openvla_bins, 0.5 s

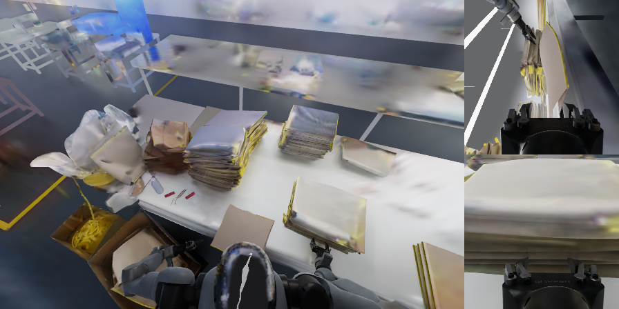R 549 540 1188, 35 -23 91, 91 30 -27, 69. L -194 580 1256, 95 -25 18, 2 63 78, 54. Camera 1371, -3 -63 -77

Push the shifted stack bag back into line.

108 144 81 128 128 128 173 128 128 128 128 128 128 139
